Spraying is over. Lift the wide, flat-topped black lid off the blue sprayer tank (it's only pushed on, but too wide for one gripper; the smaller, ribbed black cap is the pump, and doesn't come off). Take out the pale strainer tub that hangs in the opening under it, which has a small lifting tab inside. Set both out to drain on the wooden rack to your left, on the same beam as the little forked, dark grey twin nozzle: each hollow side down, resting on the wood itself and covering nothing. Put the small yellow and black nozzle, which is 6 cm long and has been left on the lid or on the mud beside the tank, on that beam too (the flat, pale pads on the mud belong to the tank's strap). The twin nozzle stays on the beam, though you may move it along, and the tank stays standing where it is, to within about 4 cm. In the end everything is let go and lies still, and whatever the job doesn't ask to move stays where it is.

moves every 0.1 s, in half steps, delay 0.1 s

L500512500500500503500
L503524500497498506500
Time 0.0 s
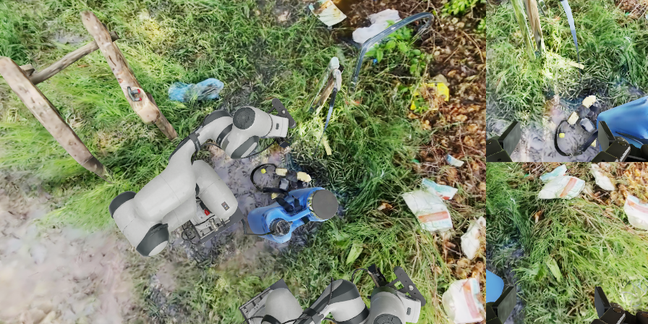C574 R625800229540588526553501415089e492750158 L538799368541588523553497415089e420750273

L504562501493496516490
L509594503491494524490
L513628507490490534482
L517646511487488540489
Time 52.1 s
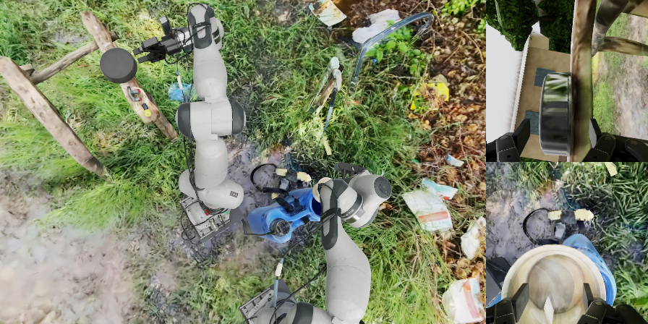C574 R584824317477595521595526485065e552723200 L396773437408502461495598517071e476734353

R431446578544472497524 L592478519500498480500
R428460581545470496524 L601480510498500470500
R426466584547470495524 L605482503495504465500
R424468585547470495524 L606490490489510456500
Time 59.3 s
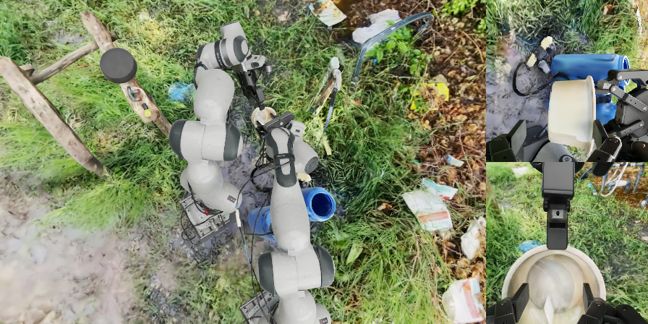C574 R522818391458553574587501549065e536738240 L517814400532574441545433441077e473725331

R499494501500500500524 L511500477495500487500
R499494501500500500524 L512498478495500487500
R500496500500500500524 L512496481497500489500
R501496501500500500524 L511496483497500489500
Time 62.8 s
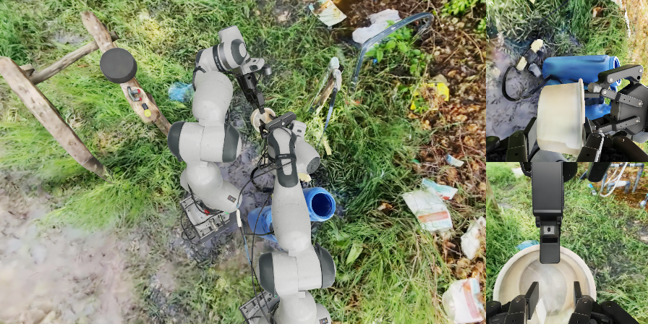C574 R524818391458553574587501549042e536738240 L518814396537570439541429443054e472724330

R483502500 L500500506
R484502499 L500500506
R486502500 L500500506
R492502500 L500500506
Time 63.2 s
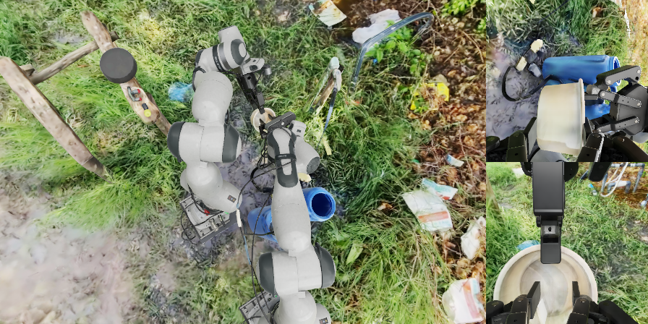C574 R523818391457553573587501550040e536738240 L518814396537570439541429443054e471724330

L500500506
L500500506
L500500506
L500500506
L499502504
L499502504
L499502504
L500502503
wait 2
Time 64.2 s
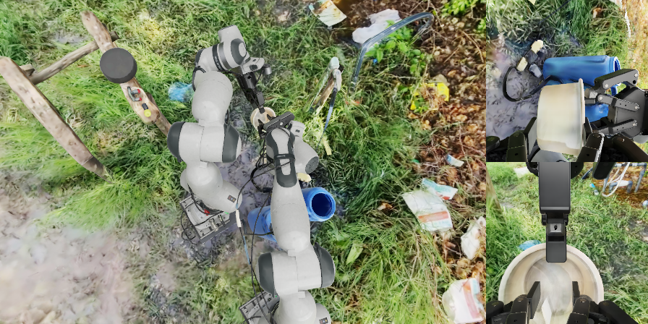C574 R522818391457553573586501550040e536738240 L518814397537570439541429443054e472724330

hold
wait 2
R503496497 L499502501
R504494493 L497504506
R512486481 L490508513
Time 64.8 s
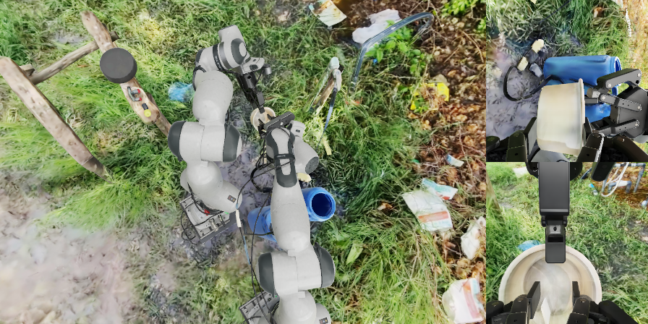C574 R522818391457553573587501550040e536738240 L518815397537570439541429443054e472724330

R518478470 L485512522500500503490
R531468453 L475506532502498510490
R541460437 L470500538503496514490
R553458418 L460484545505492524490
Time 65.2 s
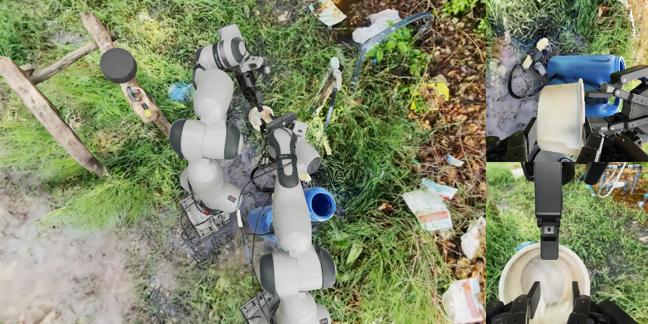C574 R525816391459552575588500548040e537737238 L516816400535572440544431443054e473725332

R559458407 L453470546507488534490
R561462401497492500500 L443452548507484545490
R561466398497490500500 L438438548508480552490
R544474410497490500500 L435426548509478558490
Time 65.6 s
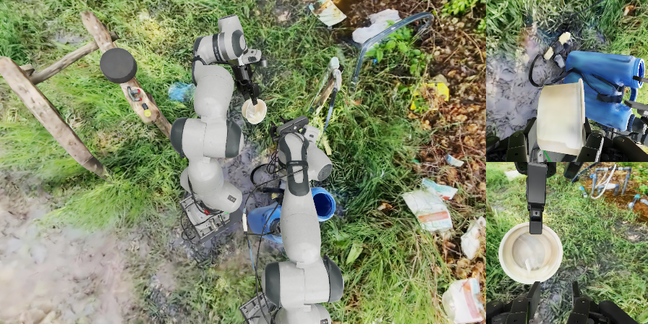C574 R536810384461552576589499546041e540732231 L508813408524580445559443443054e473725333

R528482422496490502500 L435422548510478562490
R504492438496488502500 L436418547510478565490
R490500449496488502500 L439420550509478566490
R485504458496488502500 L440422551509476566490
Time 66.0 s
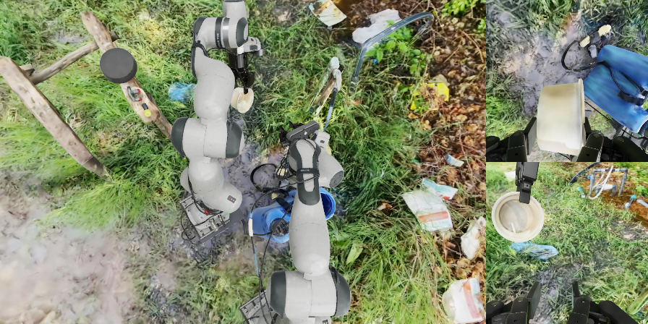C574 R543806378461552576589499546041e543729225 L496801415504588452580469448054e474725334

R485506464496490502500 L441424554509476566490
R486504465497490500500 L439426555509476566490
R486502465497490500500 L439426555509478566490
R489500471497492500500 L434426558509478566490
